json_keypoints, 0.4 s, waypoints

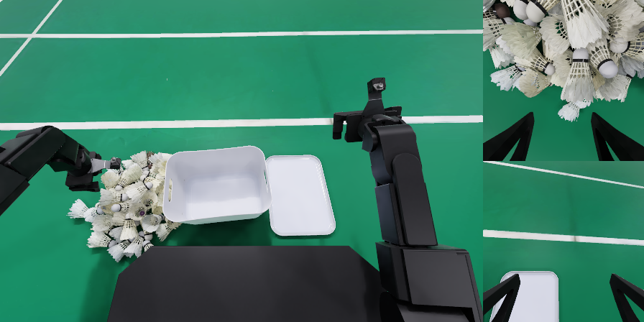R 601 -281 369, 83 -11 -54, -2 -98 17, 99. L 509 481 173, 1 8 -100, -98 -19 -3, 62. Base. Camera 219 24 798, 50 0 -86, 0 -100 0
{"right": {"points": [501.5, -267.6, 434.4, 602.3, -222.1, 358.7, 600.4, -339.4, 379.5]}, "left": {"points": [507.0, 471.1, 293.0, 468.5, 473.2, 172.3, 548.7, 489.0, 174.6]}, "base": [0.0, 0.0, 0.000]}

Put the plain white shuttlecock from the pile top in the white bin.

{"right": {"points": [501.4, -266.7, 435.0, 602.3, -221.3, 359.5, 600.4, -338.6, 380.3]}, "left": {"points": [483.0, 464.8, 294.4, 449.7, 472.7, 172.0, 532.0, 485.0, 178.9]}, "base": [0.0, 0.0, 0.001]}
